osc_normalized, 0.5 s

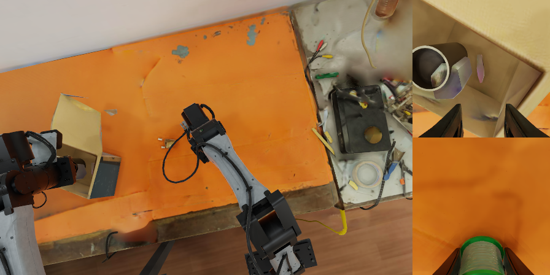R 388 -102 17, -3 -1 -100, 47 -88 0, 33. L 409 276 195, 20 2 -98, -5 -100 -3, 35. Camera 307 -84 890, 13 -1 -99, -23 -97 -2

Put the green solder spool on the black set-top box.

[0.000, 0.004, 0.132, 0.003, -0.011, 0.000, 1.00, 0.000, 0.000, 0.000, 0.000, 0.000, 0.000, 0.28]
